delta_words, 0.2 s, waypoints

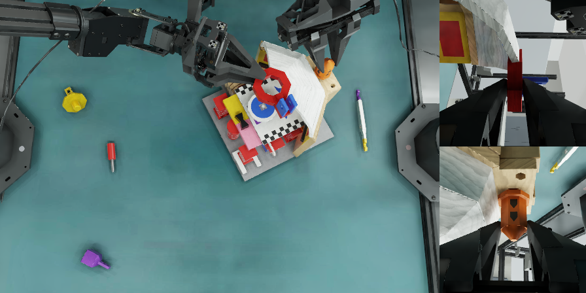R 195 587 270, 22 85 -48, 91 1 42, 22. L 72 568 239, 93 2 -36, 3 -100 0, 12. Camera 784, 3 98 21, 100 -3 0

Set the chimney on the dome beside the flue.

R down 4 near 1 ccw 1 close 22 L right 0 tipaway 0 close 12
